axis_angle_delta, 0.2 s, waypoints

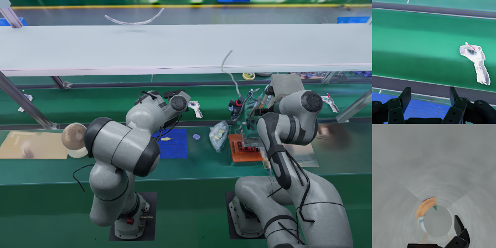R 343 -361 390, 46 -1 -89, -1 -100 1, 88. L 506 77 168, 48 7 -88, 16 -99 1, 66. Camera -200 38 1215, 51 -2 -86, -1 -100 2

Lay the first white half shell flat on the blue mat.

left position: 1.4 -2.5 -2.4; rotation: 0.70 -0.15 0.69 1.2; gripper: 6.6
